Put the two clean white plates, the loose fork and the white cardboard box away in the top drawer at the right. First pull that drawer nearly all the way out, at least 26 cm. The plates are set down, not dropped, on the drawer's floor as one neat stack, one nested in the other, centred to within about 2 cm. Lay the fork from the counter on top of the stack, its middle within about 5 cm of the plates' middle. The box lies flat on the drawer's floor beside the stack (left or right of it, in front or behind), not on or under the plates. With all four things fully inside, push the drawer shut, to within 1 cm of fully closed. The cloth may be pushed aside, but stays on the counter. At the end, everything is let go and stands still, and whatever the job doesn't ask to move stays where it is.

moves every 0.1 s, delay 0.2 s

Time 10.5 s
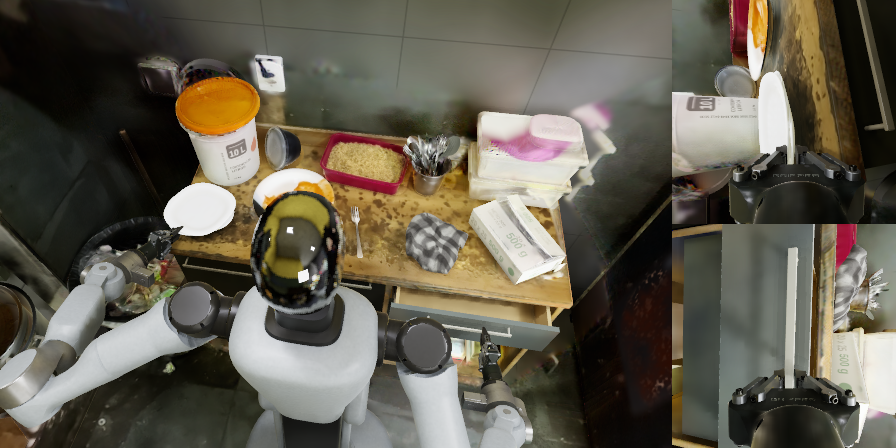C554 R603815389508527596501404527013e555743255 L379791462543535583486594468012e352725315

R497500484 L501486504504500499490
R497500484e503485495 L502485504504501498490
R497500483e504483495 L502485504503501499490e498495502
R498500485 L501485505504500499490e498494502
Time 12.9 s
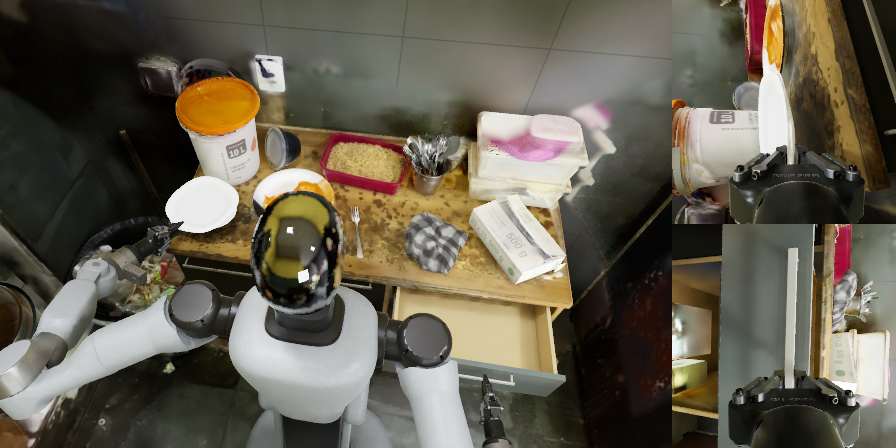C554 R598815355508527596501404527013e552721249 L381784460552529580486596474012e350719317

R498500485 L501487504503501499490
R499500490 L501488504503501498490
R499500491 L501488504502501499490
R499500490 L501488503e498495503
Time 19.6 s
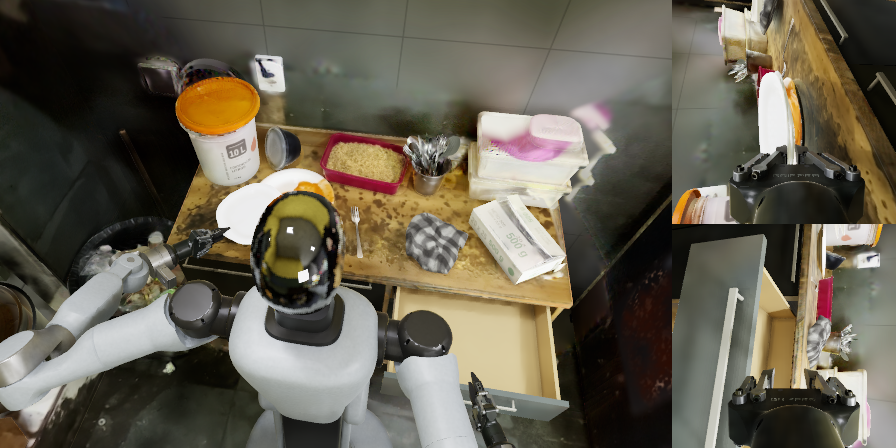C554 R582794348488528595495404528040e548697250 L420778450574525563482597483012e348717321

R493497510500496500500 L513504494499503501490
R491496512500496500500 L517504493499503501490
R491497512500496500500e499504499 L517504493500503501490
R491497512500496501500e499505499 L517505492499504500490
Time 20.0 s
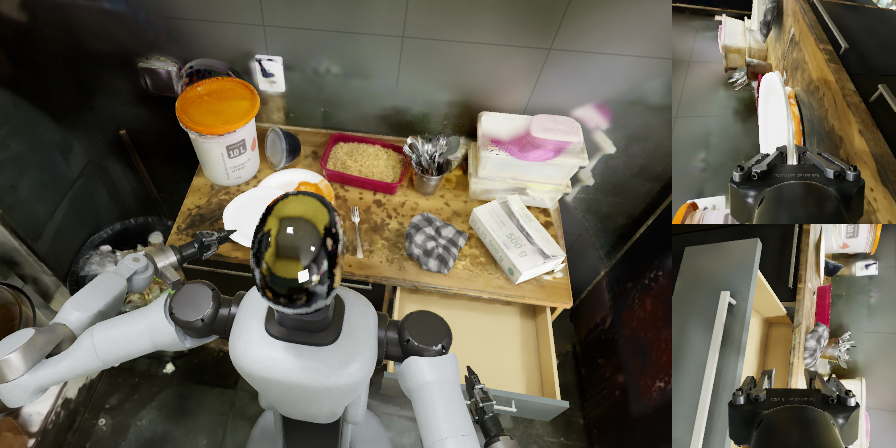C554 R580793352484528595493404528040e550697250 L425778449576525560481597483012e348717323

R493496513500497500500 L516504493499504500490
R492496513500496500500 L516503493500503500490
R493496510501497500500 L513503494
R493497509501497500505 L513503493499503501490
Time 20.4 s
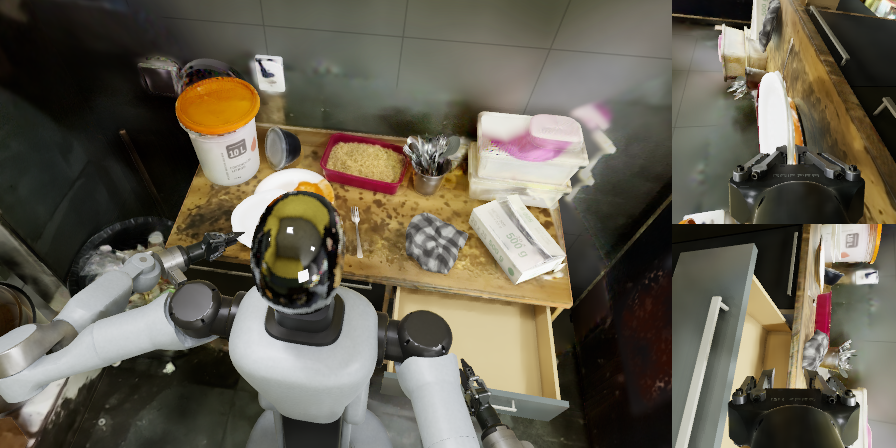C554 R576792356479529593492404528040e550698250 L430779447578525557481597484012e347717325

R493498511500497500505 L514503493499504501490
R491497513500496500500 L516503493499504500490
R491496513500496500500 L517503493500503500490
R491496513500496500500 L516503493500503501490
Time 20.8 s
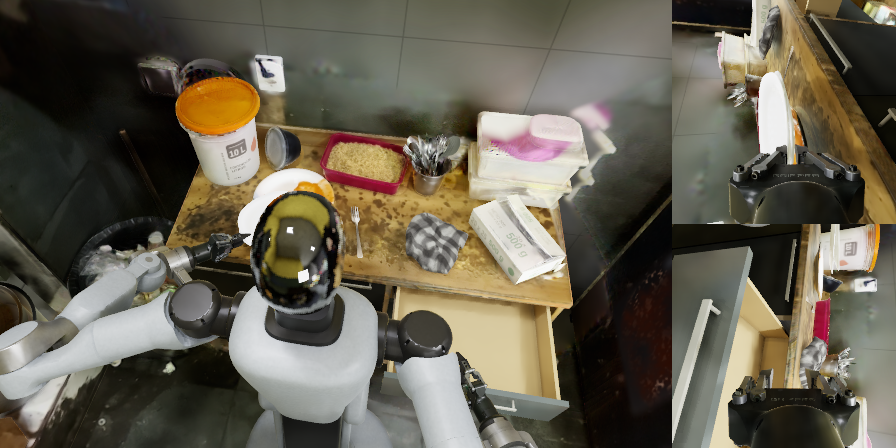C554 R574791360475529592491404527044e552698250 L435779445580526555480597484012e346717326

R491496513501496500500e502507499 L517503492500503501490
R491496513501496500500e502508499 L517504492499504501490
R494497509 L512504493499503500490
R494496509500497500500 L512504494499503500490
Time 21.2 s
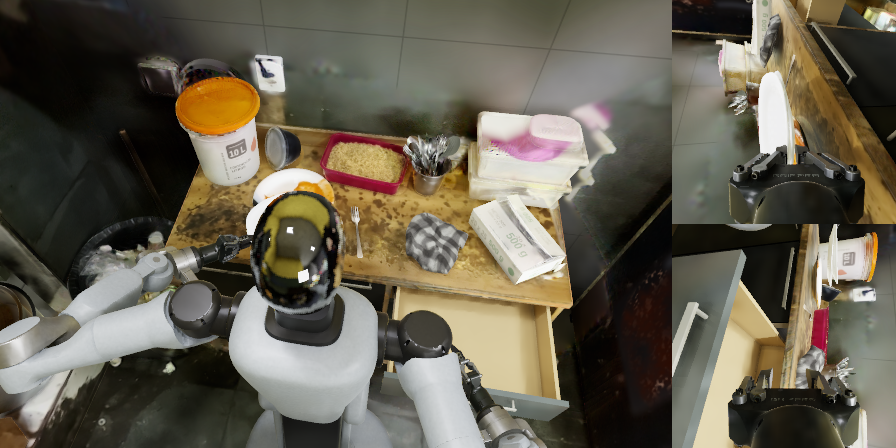C554 R570790365470529591490404527044e554699250 L441779444581525552479597485012e346717329

R493497511500497500500 L514504493
R491496513500496500500 L517503492500503501490e499504506
R491496513500496501500 L516504492499504501490
R491496513501496500500 L516504492499504501490
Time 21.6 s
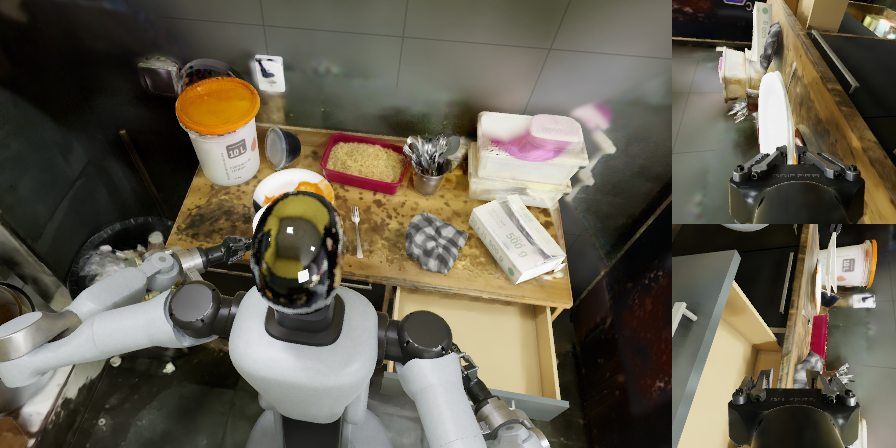C554 R568789368467529590488404527044e556701250 L446779442583525550479597486012e345717332

R491496512501496500500 L516504492499503500490
R492496512500496500500 L516503492500503500490
R494497509 L512503494
R493496510501497500505 L512502494500503500490
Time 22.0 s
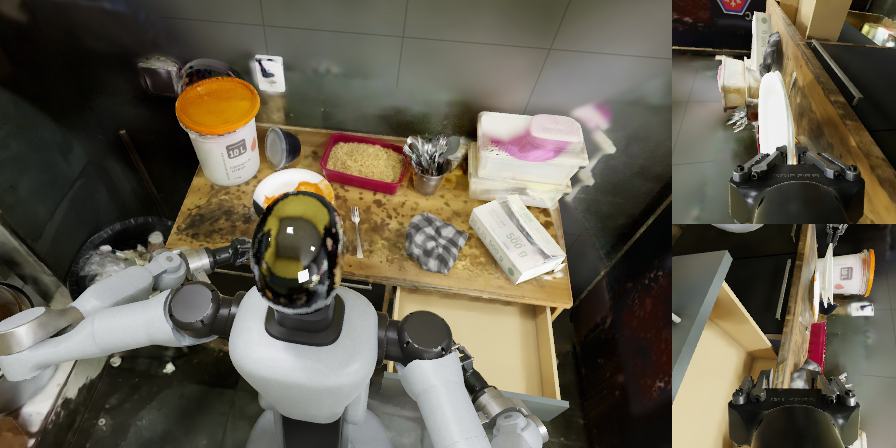C554 R564787373462529588487404526044e559702251 L452779440585526547478597486012e344718335

R492497511501497500505 L514503493499503501490
R491496512500496500500 L516503492499504501490
R491496512500496500500 L517503492499504500490
R491496513501496500500 L516503492500503500490
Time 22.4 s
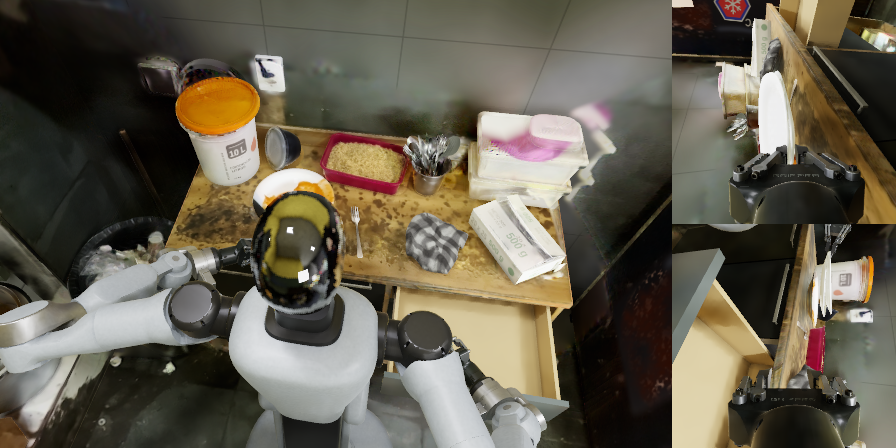C554 R562787377459529586486404525048e563704252 L457779439586526544478597487012e344717339

R491496513500496500500 L515502492500503500490
R491496512500496500500e516502505 L516503491499503500490
R493496509501497500500 L512503493
R493497508500497500500 L512502493499503500490
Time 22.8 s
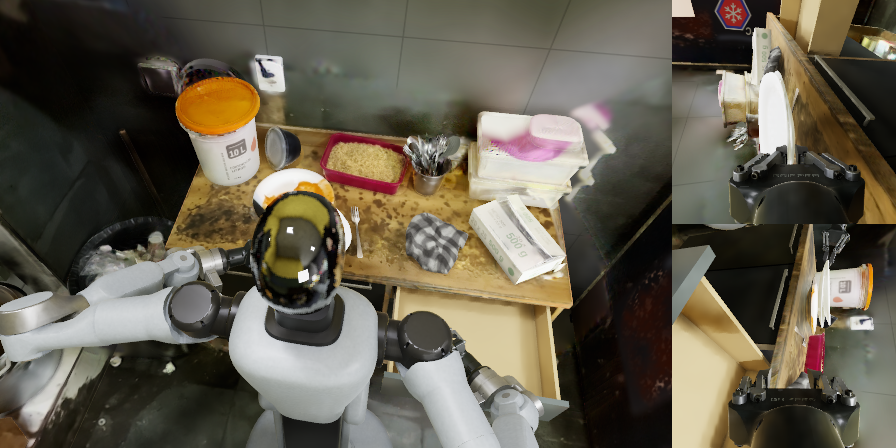C554 R559785381454529584485404525049e567705253 L462780437588525541478597488012e343717345

R492497510500497500500 L514503493500503501490
R490496512501496500500 L516503493500503501490
R491496512500496500500 L515503492499504500490
R491496512500496500500 L515503491499504500490
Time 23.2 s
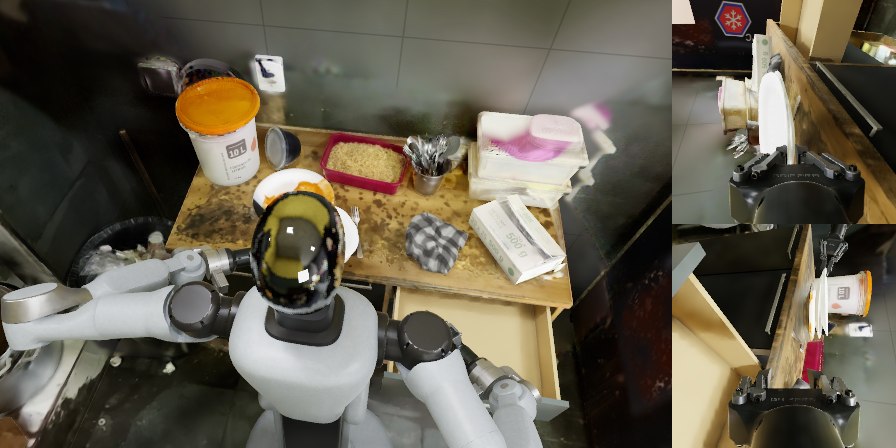C554 R556784385451529582484404524049e572706255 L467780436589526538477597489012e342716350

R491496512501496500500 L515503493
R491496512501496500500 L515503493500503500490
R493497509500497500500e515501508 L512502492500503500490
R493496509500497500500e516500508 L511503493499503501490
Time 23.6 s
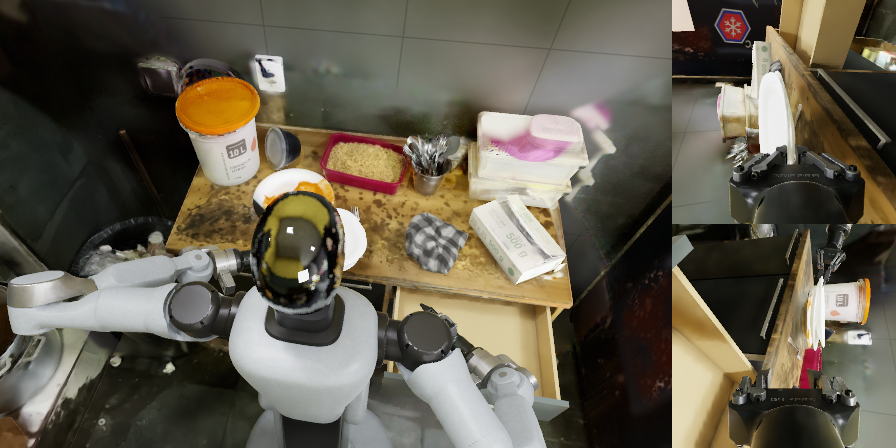C554 R553783390447528580483404523049e577709257 L473780434590525535477597489012e343715357

R492498510500496500500 L512503493
R491497512500496500500 L515503491500504501490
R492496512500496500500 L515504491500504500490
R491495512501496500500 L515503492500503500490
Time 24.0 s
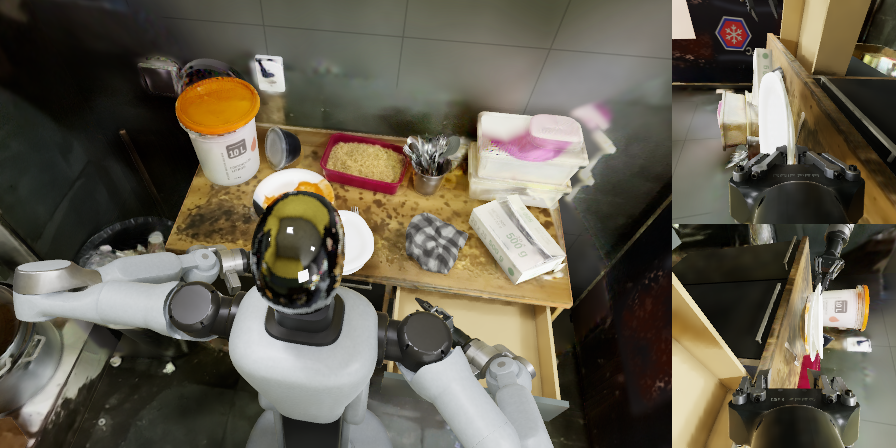C554 R550782393443529577482404522049e583710260 L478780433591526532476597490012e343714364

R491496512501496500500 L513505493499503501490
R492497511500496500500 L513504491499503501490
R493497508 L511504492
R494497508500498500506 L509504493499502500490
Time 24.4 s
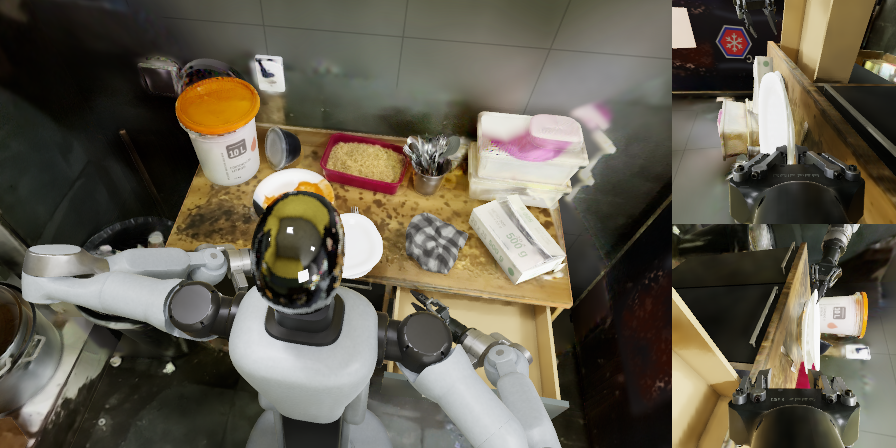C554 R547781398439528574481404521049e590712265 L485780431592526528476597491012e345712374

R494497508501497500506 L510503492499503500490
R494497508501497499500 L509503494
R496499507 L508504495500502501490
R496498506500498500500 L508503494
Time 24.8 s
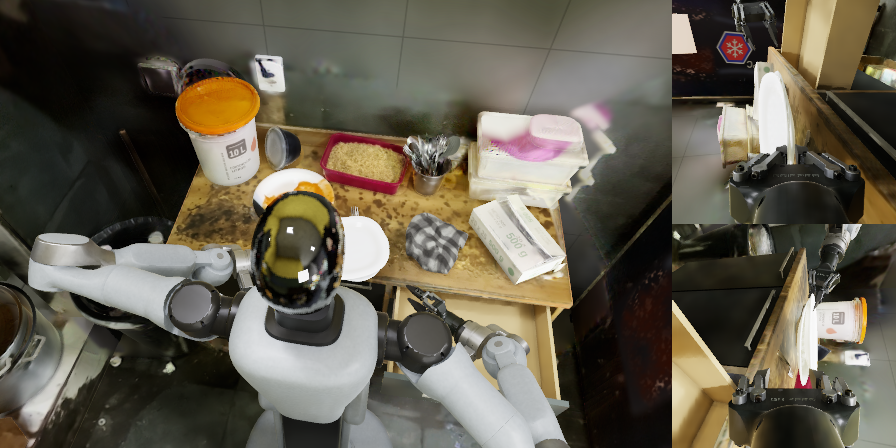C554 R544780401437528572480404520054e593714268 L488780430593525527476597491012e347711380

R495498506 L507502494500503500490
R496499505 L506501495
R497499505500498500500 L505502496
R496498504e509499508 L504503497
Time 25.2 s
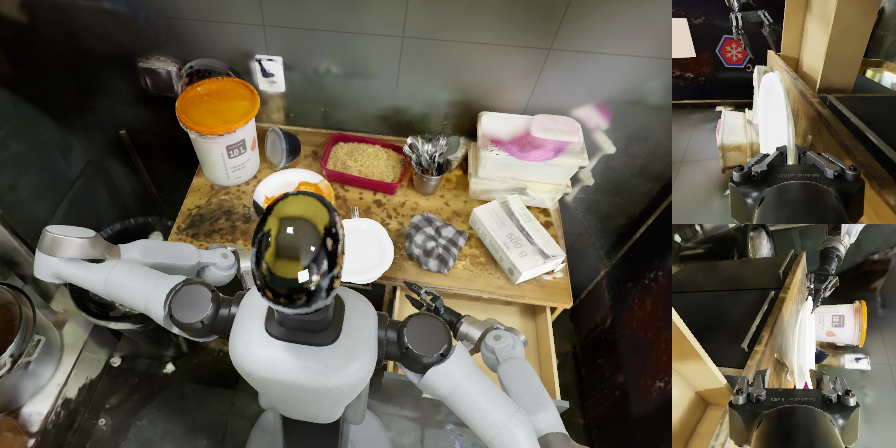C554 R543779403435528571480404520054e597715270 L491780429594525524476597492012e348710384

R497499504 L505502496500502500490
R497500503500499500500 L505502495
R497499503 L505502496
R497499504500498500500 L504503496
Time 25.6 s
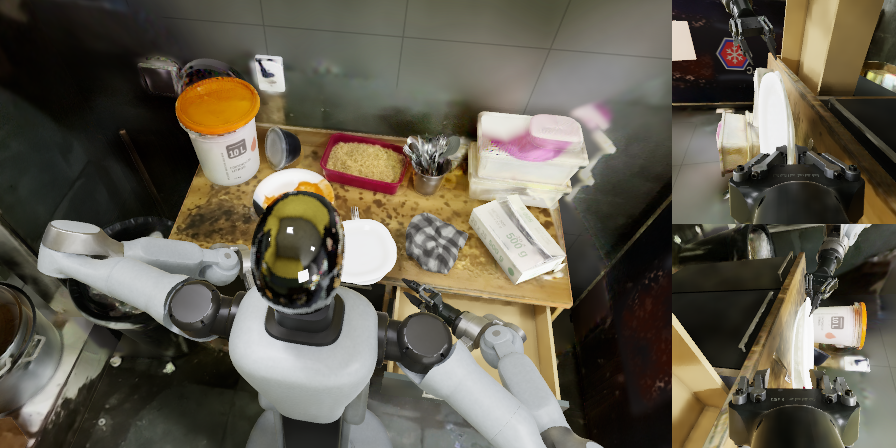C554 R542779405434528570480404519054e599715273 L493780428594525523476597492012e350710387

R498500505 L505502496500502501490
R498499505 L505502495
R498499504500499500500 L505502495
R497499504 L505503496
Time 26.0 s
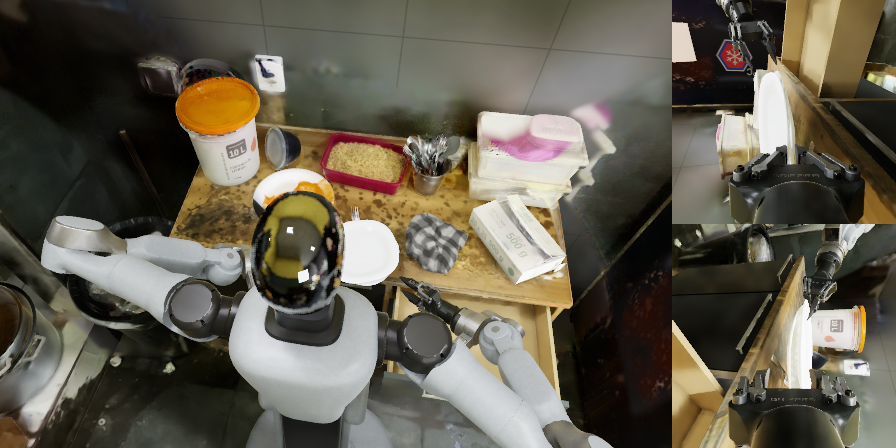C554 R541778406432528568479404519054e601715275 L495781428594525522476597492012e351709390

R498500503 L504503495500502501490
R499500502 L502502496
L501502497
L500502498
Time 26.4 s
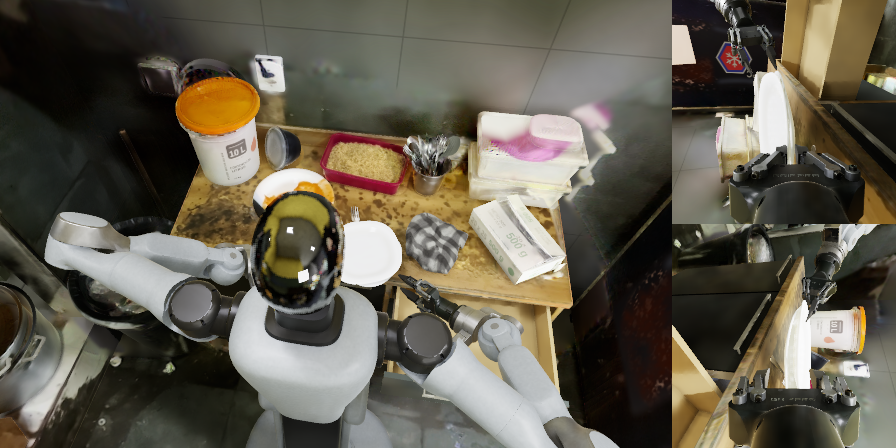C554 R540778408432528568479404519054e603716277 L496781427594526522476597492012e352709392

L500503498
L500503498
L500502499
L499502499
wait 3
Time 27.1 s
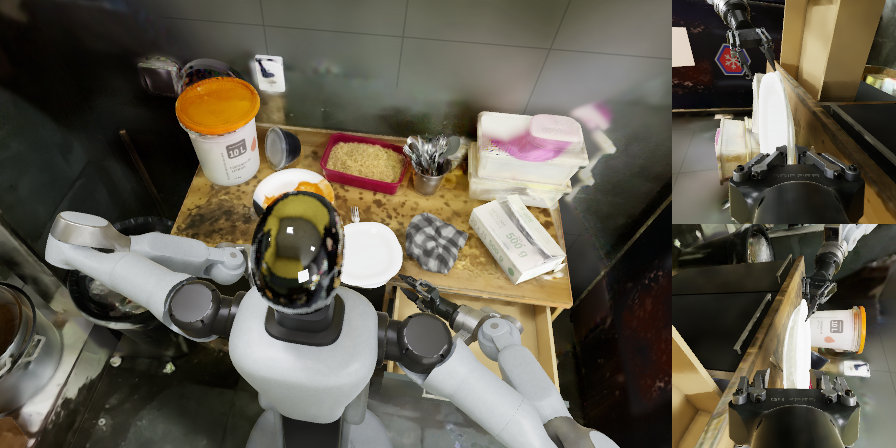C554 R540778408432528568479404519054e603716277 L497781427594526521475597493012e352709392

hold
R496502504
R493503509
R491503509
R491503508
R492503507
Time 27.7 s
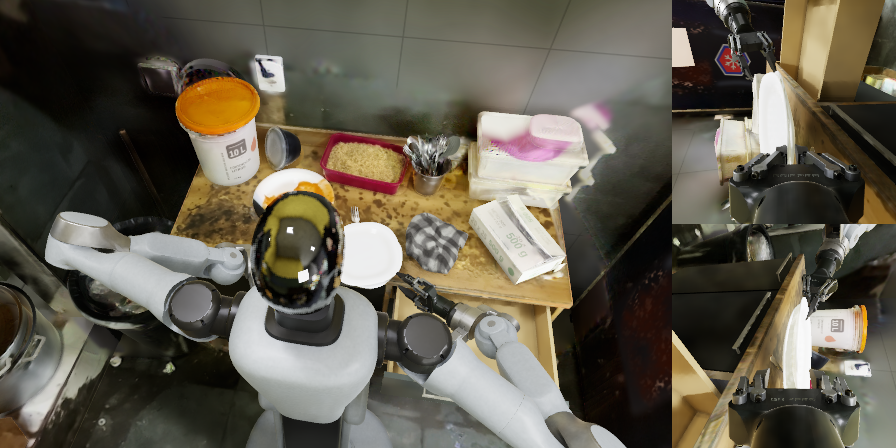C554 R538779410432528568479404519054e605716280 L497781427594526521475597493012e352709392

R493502507
R494502506
R494502505
R494501505
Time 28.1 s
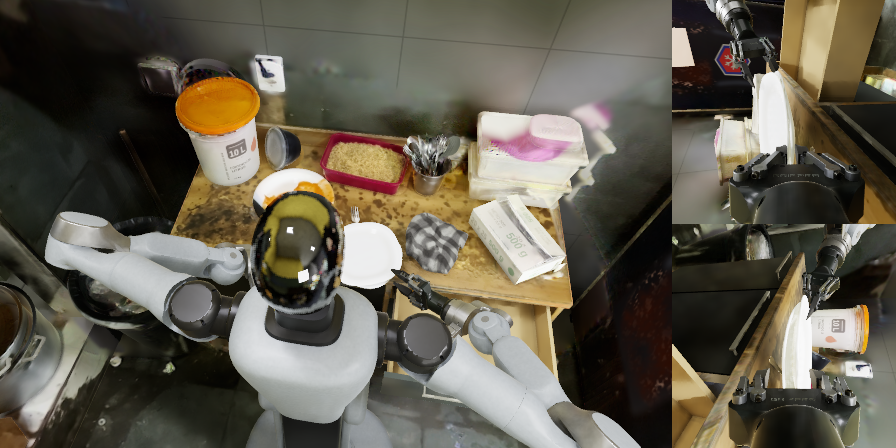C554 R535780413432528568479404519054e609717285 L497781426594526521475597493012e352709392

R495501504
R495501503
R496501503
R497500503
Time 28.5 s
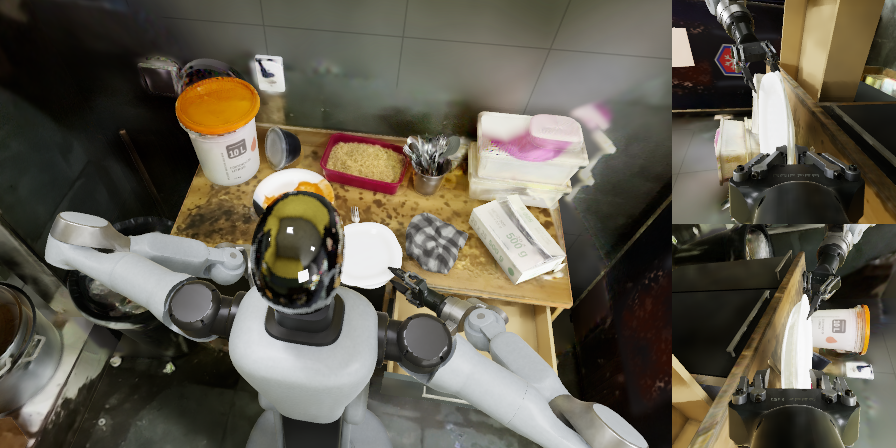C554 R533781415432528568479404519054e612717288 L497781426594526521475597493012e352709392

R497500503
R497501503
R496501503
R496501503
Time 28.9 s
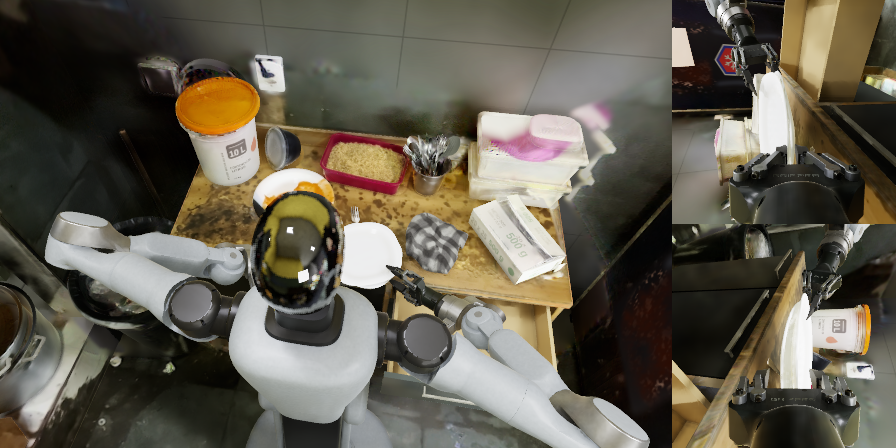C554 R532781417432528568479404519054e613717291 L497781426594526521475596493012e352709392

R496501503
R496500503
R496500503
R496501503
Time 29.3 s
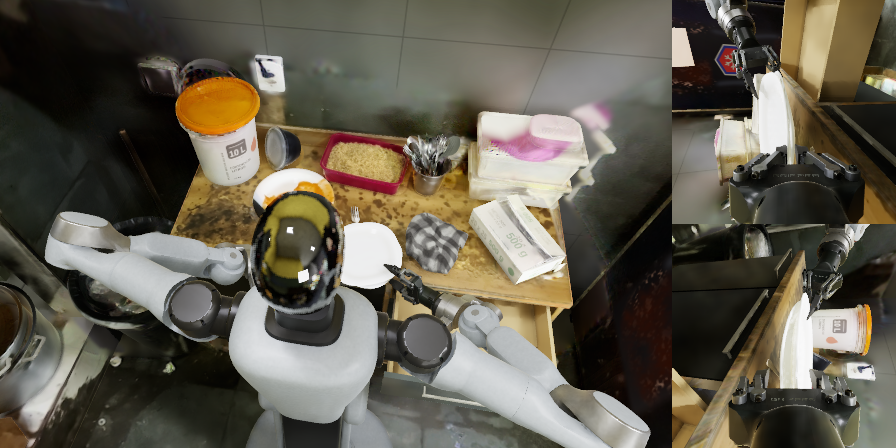C554 R530781418432528568479404519054e615717294 L497781426594526521475596493012e352709392

R497501502
R499500501500499500460
R500500500500499500460
R501500500500500500460
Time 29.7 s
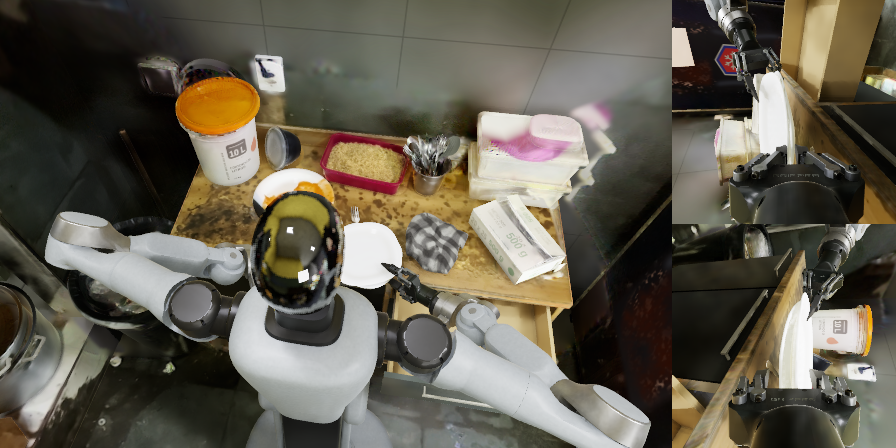C554 R529781419432528567479404519049e616717296 L497781426594526521475596493012e352709392

R501499501500500500475
R500498501500500500487 L500500500500500500488
R499498501501500500490 L500500500500500500486
R499498500501500500490 L500500500500500500487e502497504
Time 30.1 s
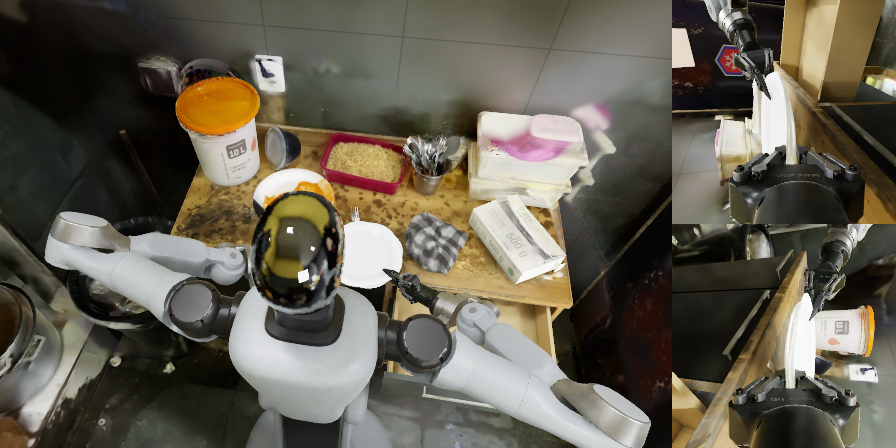C554 R529782419432529567478404520011e616717296 L497781426594526521475597493014e352709392

R500498500500500500490 L500500500500500500487e502497504
L500501500500500500529
L500501500500500500529
L500502500500500500524
